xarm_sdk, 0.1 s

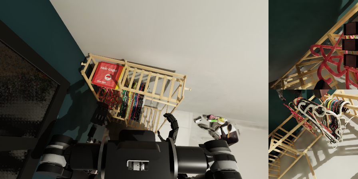R 207 -201 139, 35 67 66, 94 -24 -25, 109, tips -34 86 166, 45 202 220, 41 229 196, 41 248 165. L 358 354 52, 40 -60 -69, -90 -40 -17, 69, tips -26 -96 160, -14 -169 178, -22 -191 154, -21 -209 125. Camera 74 8 1368, 37 2 -93, 3 -100 -1
right.set_servo_cartesian([206.9, -201.5, 139.4, -20.5, -45.3, -89.6])
right.set_gripper_position(792)
right.move_thumb(-34.4, 86.3, 165.7)
right.move_index(45.1, 201.9, 220.5)
right.move_middle(41.4, 229.3, 196.3)
right.move_ring(40.6, 248.1, 164.6)
left.set_servo_cartesian([358.0, 354.5, 51.9, -166.0, -44.9, -75.9])
left.set_gripper_position(483)
left.move_thumb(-25.8, -96.4, 159.7)
left.move_index(-14.4, -168.6, 178.4)
left.move_middle(-21.8, -191.4, 154.3)
left.move_ring(-21.3, -209.2, 125.2)

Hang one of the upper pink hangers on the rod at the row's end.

right.set_servo_cartesian([207.2, -201.6, 139.6, -20.4, -45.3, -89.6])
right.set_gripper_position(791)
right.move_thumb(-33.8, 86.7, 165.3)
right.move_index(45.7, 202.1, 220.6)
right.move_middle(42.0, 229.4, 196.4)
right.move_ring(41.4, 248.4, 164.7)
left.set_servo_cartesian([362.1, 358.7, 44.2, -166.0, -44.9, -75.8])
left.set_gripper_position(410)
left.move_thumb(-24.5, -97.2, 158.9)
left.move_index(-21.3, -158.7, 170.9)
left.move_middle(-28.7, -181.0, 147.0)
left.move_ring(-28.0, -198.7, 118.5)
